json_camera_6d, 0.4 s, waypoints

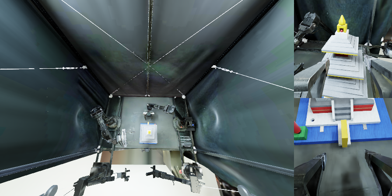R 20 310 1176, -3 99 17, -100 -3 0, 63. L -114 351 775, 98 -14 12, 18 87 -46, 60. Camera 1234, 1 -43 -90
{"right": {"position": [0.020, 0.310, 1.176], "rotation": [-0.010, 0.168, -0.986, -1.000, -0.031, 0.004], "gripper": 0.063}, "left": {"position": [-0.114, 0.351, 0.775], "rotation": [0.042, -0.473, -0.880, 0.178, 0.870, -0.459], "gripper": 0.060}}

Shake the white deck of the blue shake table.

{"right": {"position": [0.024, 0.292, 1.169], "rotation": [-0.015, 0.149, -0.989, -1.000, -0.025, 0.011], "gripper": 0.064}, "left": {"position": [-0.114, 0.351, 0.775], "rotation": [0.042, -0.475, -0.879, 0.178, 0.869, -0.461], "gripper": 0.060}}
